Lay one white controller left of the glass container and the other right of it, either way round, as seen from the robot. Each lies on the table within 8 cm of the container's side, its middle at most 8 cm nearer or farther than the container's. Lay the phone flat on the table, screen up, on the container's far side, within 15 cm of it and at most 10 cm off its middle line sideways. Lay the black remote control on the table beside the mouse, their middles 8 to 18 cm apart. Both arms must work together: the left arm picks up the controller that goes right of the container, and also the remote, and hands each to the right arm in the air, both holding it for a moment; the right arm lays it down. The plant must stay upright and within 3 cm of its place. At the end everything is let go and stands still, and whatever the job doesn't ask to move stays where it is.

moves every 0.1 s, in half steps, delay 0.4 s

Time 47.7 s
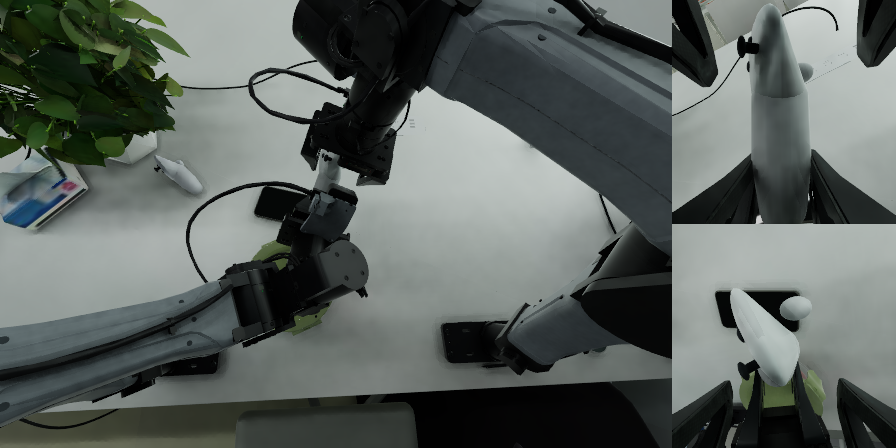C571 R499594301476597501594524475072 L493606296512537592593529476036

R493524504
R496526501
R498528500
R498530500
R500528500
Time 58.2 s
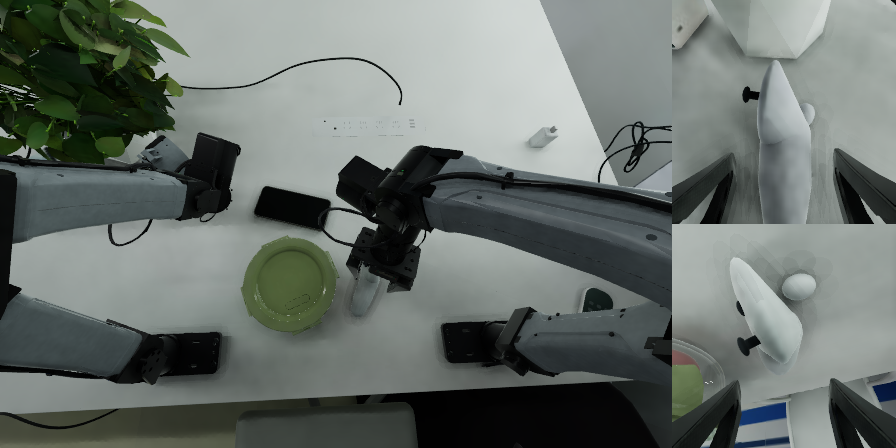C571 R516624261488591460592495461061 L413633320434556550560501580070

R496480511506498507500 L499508494
R494482511506498507500 L498510492
R495482513507498507500 L498510490
R494484511507498505500 L498508492
R497490507 L499504496
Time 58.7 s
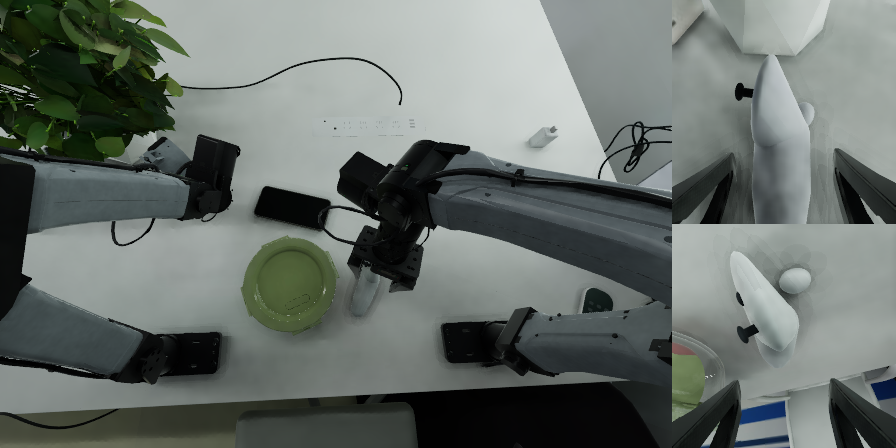C571 R517622261488591459592495461061 L413635321434556550560500580070

R500496502
hold
hold
hold
hold
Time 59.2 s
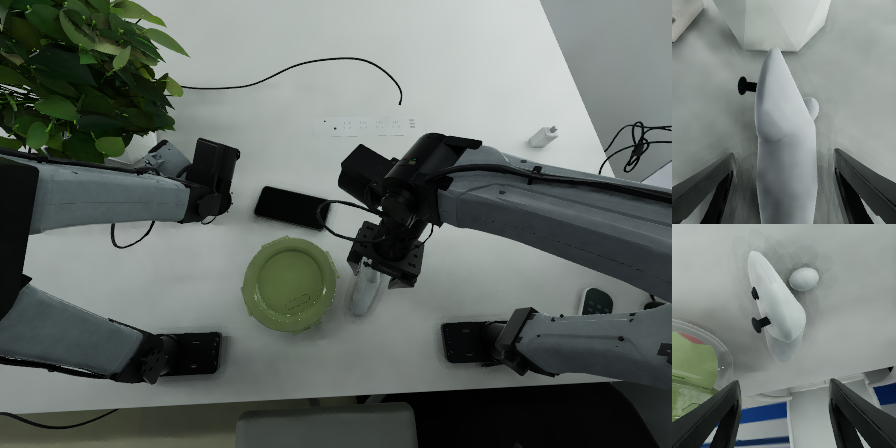C571 R516619262485591462592499462061 L413636320434556550561501579070

L500500498500500500460
L500500498500500500460
L500500500500500500460
L500500500500500500463
L500500500500500500463
L500500500500500500463
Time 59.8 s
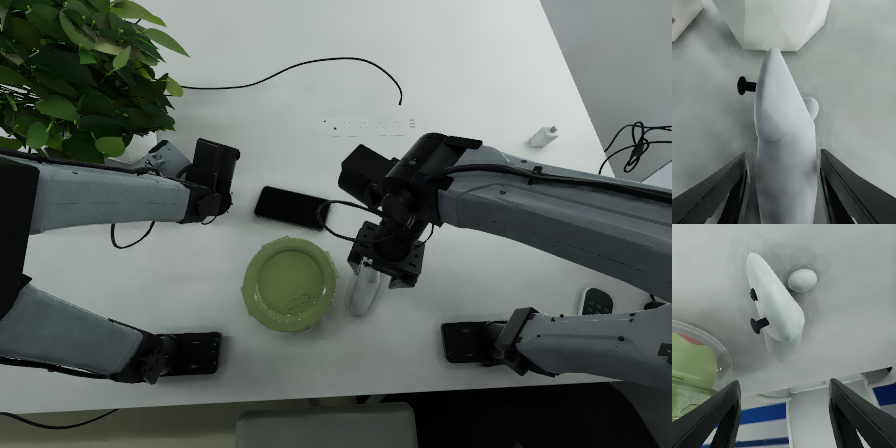C571 R516619262486591462593499462061 L413636320435556550561501579044

R500500502 L502494498
R503496504500498502500 L505488497502500500490
R506494507502498502500 L516472489
R508492509504496501500 L525460483
R513488512506494501500 L534442477505502497490
R515484515506494501500 L540428476509504496490
R520480520508492500500 L534434475507518494490
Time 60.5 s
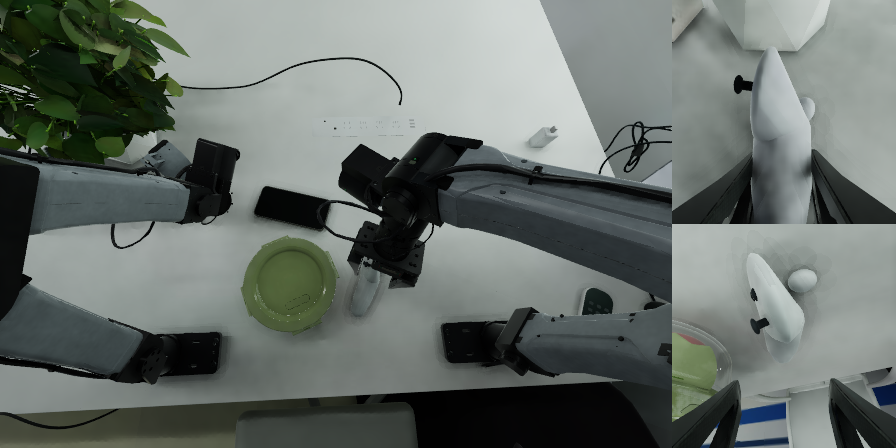C571 R516619262486591462593499462061 L413636320435556550561501579038

R523478522510490500500 L525450472503530493490
R530474525512488500500 L518472470497544495490
R532472528514486499500 L521480481494552493490
R539470531516484499500 L527480492496560493490
R542468534518482496500 L531476500500562490490
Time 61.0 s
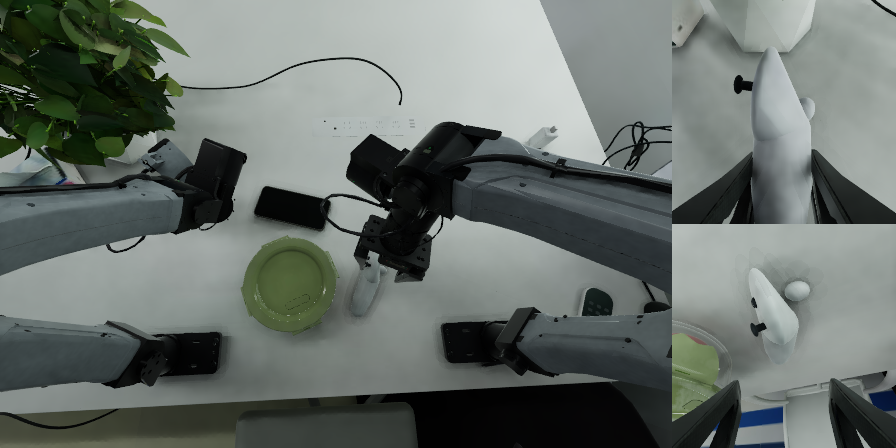C571 R519617265486593465593501465061 L419628314440558554567499574038

R546466536518480496500 L535474501500566490490
R547464539520478496500 L537476501500568490490
R548466537520478496500 L541476500500568488490
R548468537518476496500 L542480496498570488490
R546476534518476496500 L544480493498572488490
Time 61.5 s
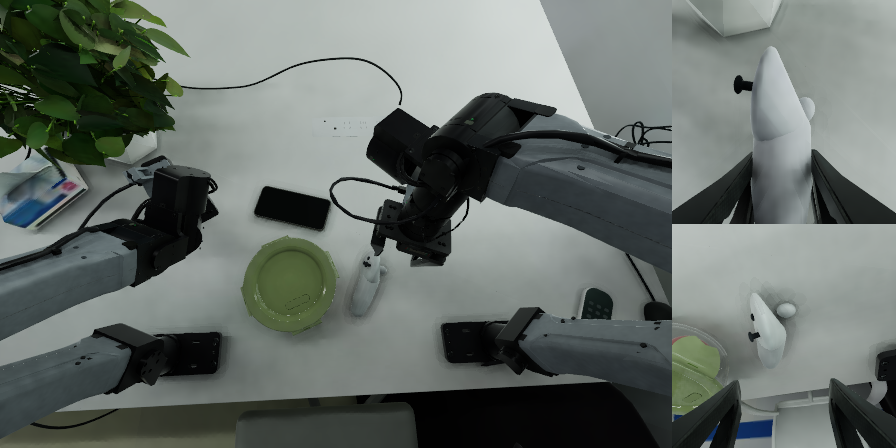C571 R526610272488596474596505472061 L420629305464568564588502548038

R542480534518476496500 L542484487496572489490
R539488533518476496500 L545484481498574490490
R535492534518476496500 L547484478502574489490
R535498534518476496500 L549480472509576492490
R534502536520474498500 L550478467514576491490
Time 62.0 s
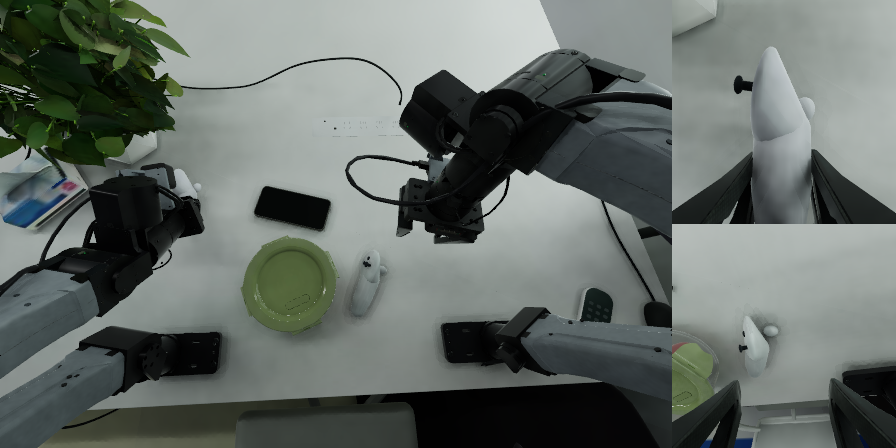C571 R533604279490598484598507482061 L422629301490573567598497518038

R534506536520474498500 L552476463519578492490
R534512536520474498500 L552476463520578490490
R532514536518474496500 L553474461522578489490
R530516539520474496500 L555472458526578489490
R528516539520474498500 L554470456528580488490
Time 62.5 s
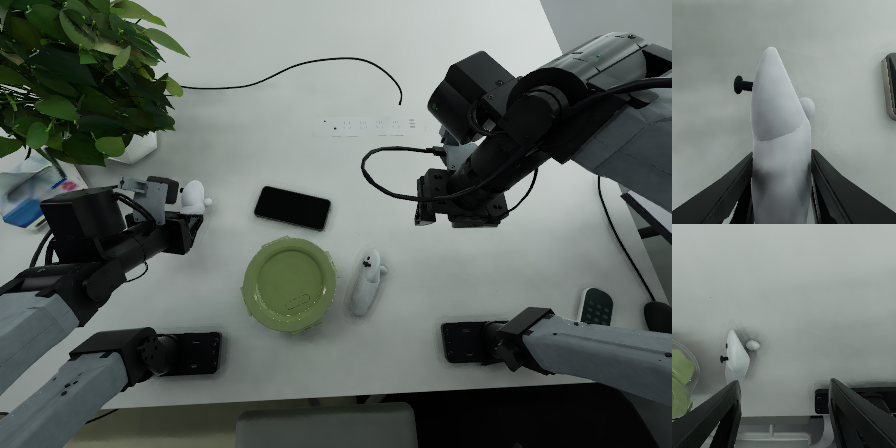C571 R542602284493600494600507497061 L425629294521575563597491478038

R528514537520476498500 L554468456528580488490
R526512536518478498500 L552466457528580486490
R521512534518478498500 L549454461532578485490
R519514533516480499500 L544450465536576485490
R519514531514482499500 L543452463536574485490
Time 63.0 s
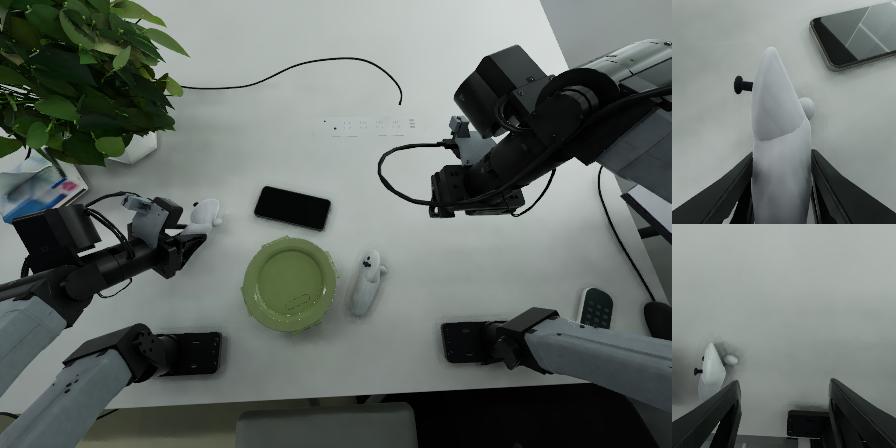C571 R548604289495600502599505510061 L430631284547571552581489443038

R516512529514484499500 L541466459531564483490
R514510528514484499500 L537478460529554484490
R511510524512486500500 L530496465523536485490
R509508525512488500500 L523508475520522486490
R506510521508490498500 L519512482516512487490
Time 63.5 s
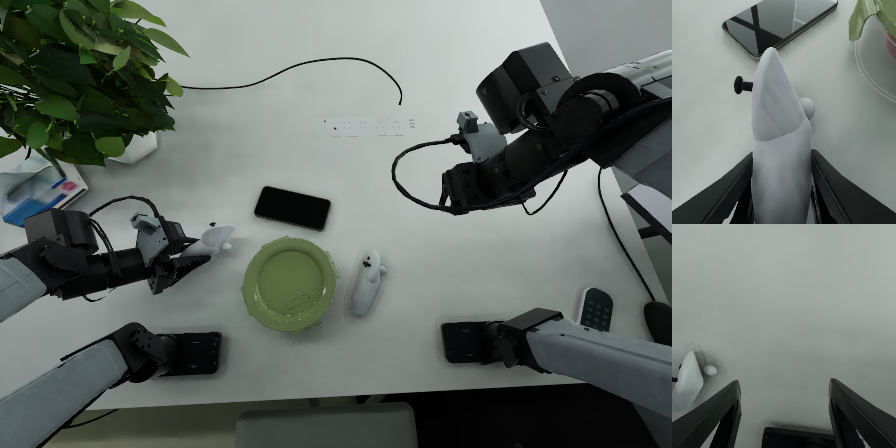C571 R553605293495600509598503520061 L434630277567566535552491415038

R504510518508492500500 L516514487514506487490
R503510516506494501500 L510504500514502489490
R503510514506496501500 L508504500511500492490
R500508512506496501500 L506500501507502496490
R500508512 L504498501
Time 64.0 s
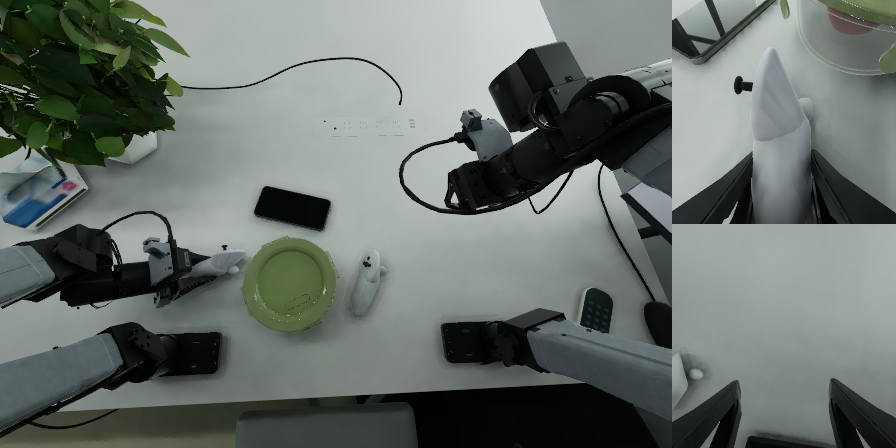C571 R555605295495599512596501526061 L437635269575561524534495406038

R500508510
R498508511
R498506509
R497502507
R499502504
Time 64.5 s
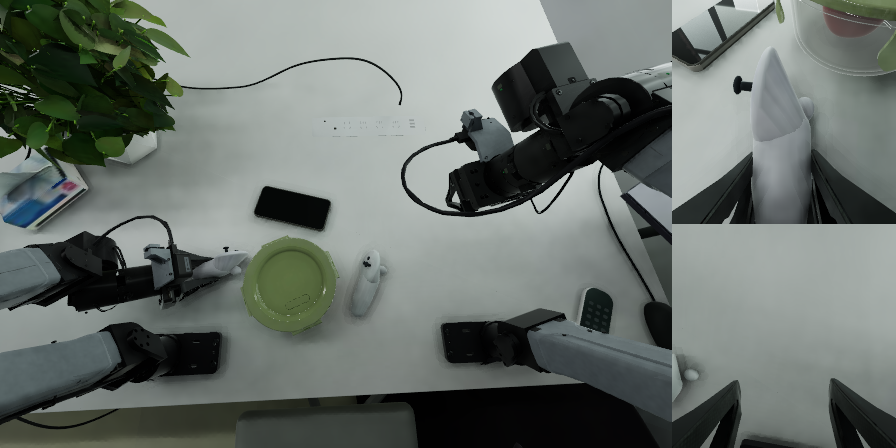C571 R556606296495599514596501529061 L438636269578557527534498406038

hold
hold
hold
hold
L500498500502498498527
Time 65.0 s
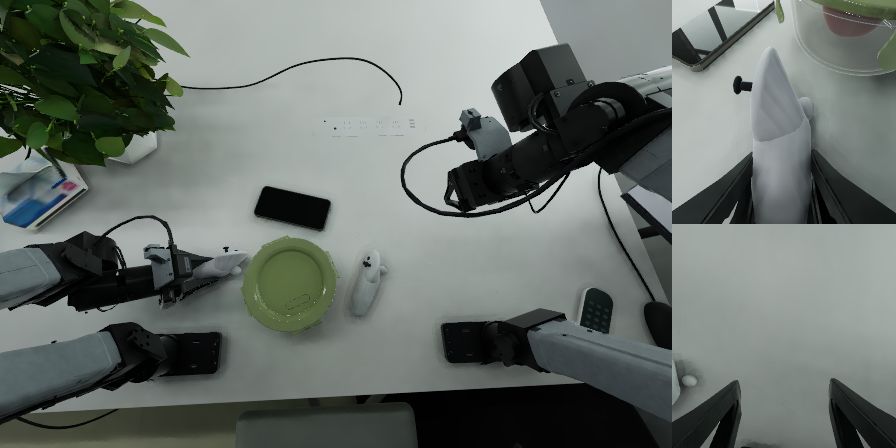C571 R556606297494599516596501529061 L438636269578557527534499406038

L500498500502498498527
L502498500502500498525
L504498499
L504498499
hold
hold
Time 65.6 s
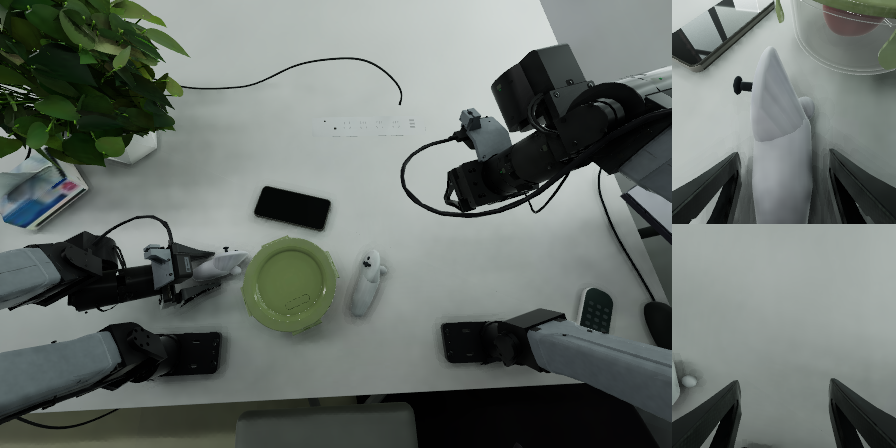C571 R556606298494599516596501529061 L438636269577557527533499406063

L502492502
L501486504502498500500
L500472508
L500460510
L500450510
L500444512
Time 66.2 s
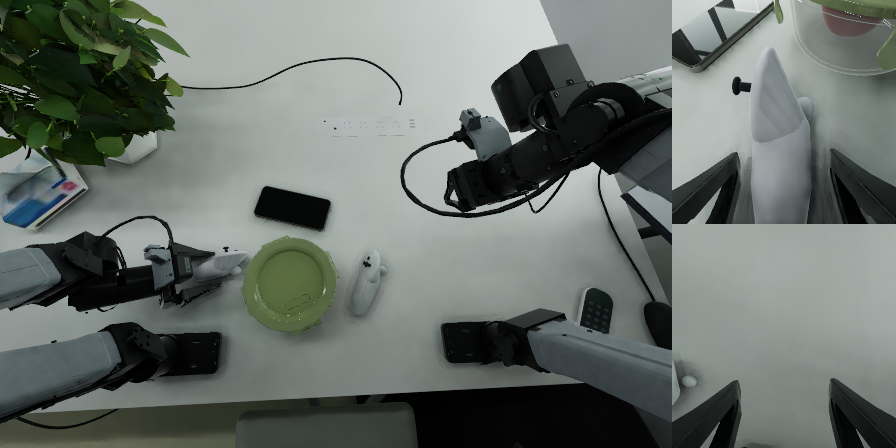C571 R556606298494599516596501529061 L438636269578557527533499406064

L502440510493498495500
L504438507493498495500
L505434505493498493500
L505430505493496493500
L507424503491496494500
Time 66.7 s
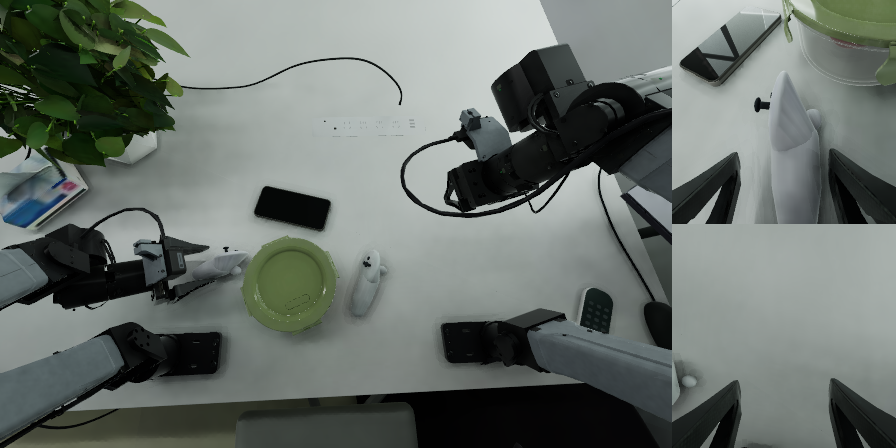C571 R556606298494599516596501529061 L437629271576558529533504406064

L506420501491498494500
L505426497491498494500
L505434495491498494500
L506450491491498494500
L507460493491498496500
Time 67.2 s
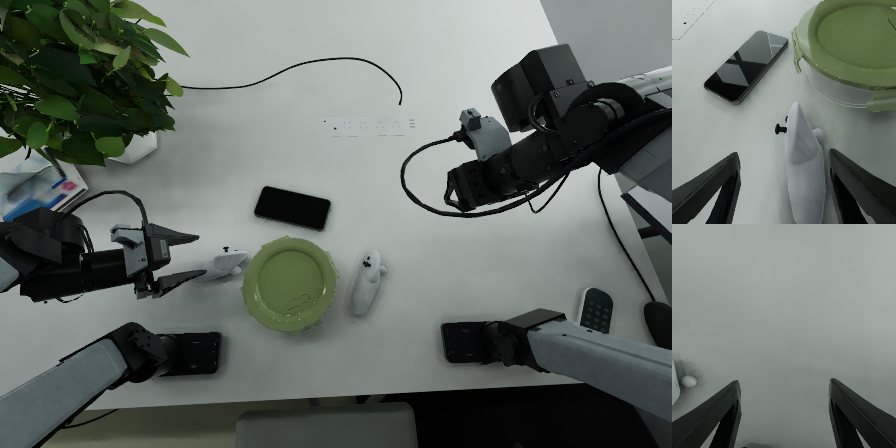C571 R556606298494599516596501529061 L437618273576558529533504406064

L505474495493498495500
L502480498
L500484500
L500484502
L501486504
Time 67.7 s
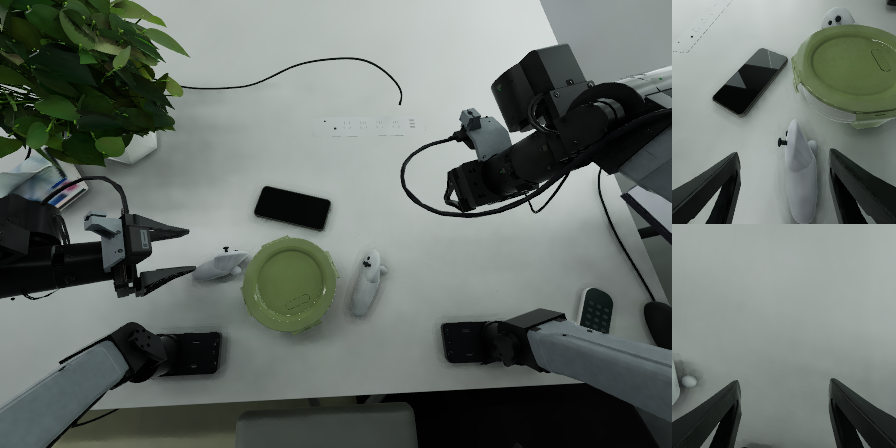C571 R556606298494599516596501529061 L438609273578557527533500406064

L499486504
L499488504
L500492502
L502496500
hold
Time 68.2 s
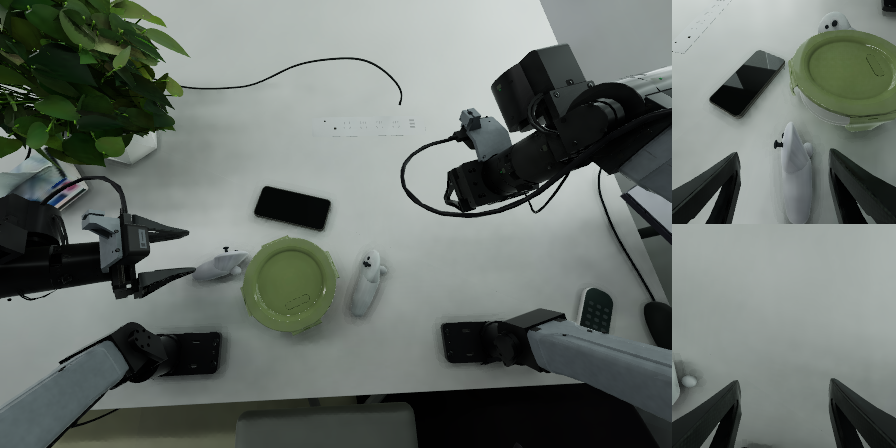C571 R556606298494599516596501529061 L438608273578557526533499406064

hold
hold
hold
hold
hold
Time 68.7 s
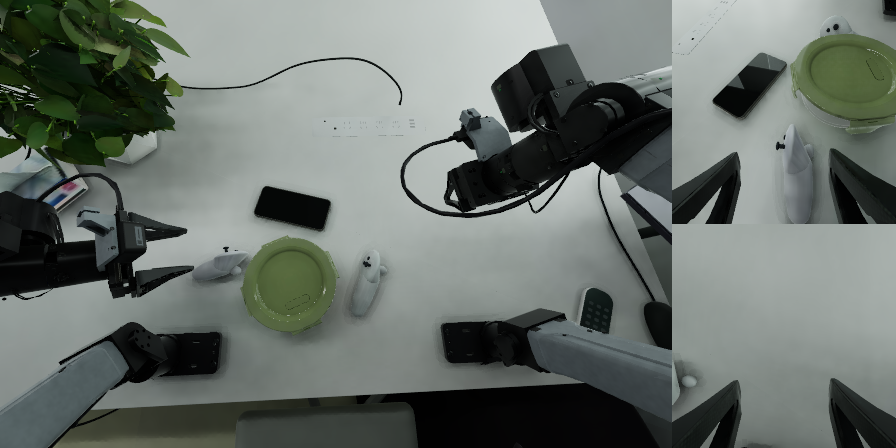C571 R556606298494599516596501529061 L438607273578557527534499406064

hold
hold
hold
hold
hold
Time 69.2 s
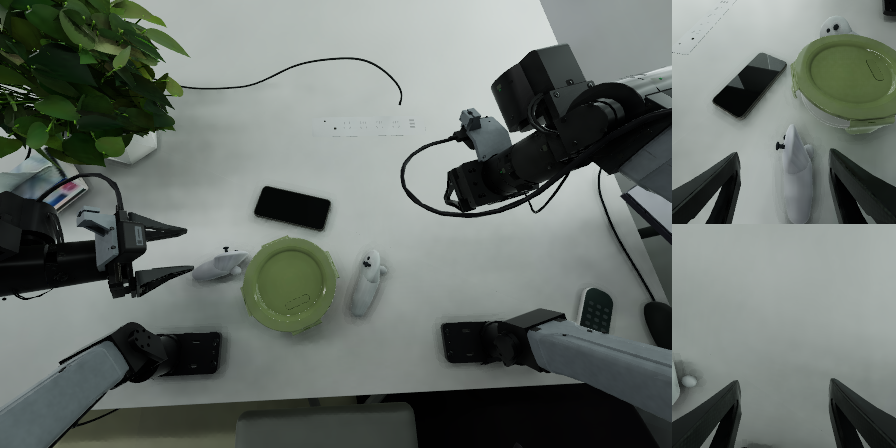C571 R556606298494599516596501529061 L438607273578557527534498406064

hold
hold
hold
hold
hold
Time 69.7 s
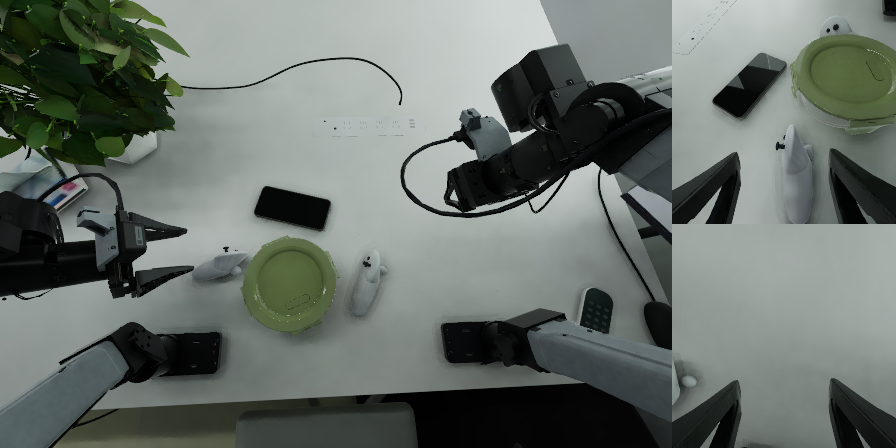C571 R556606298494599516596501529061 L438607273578557527534498406064

done
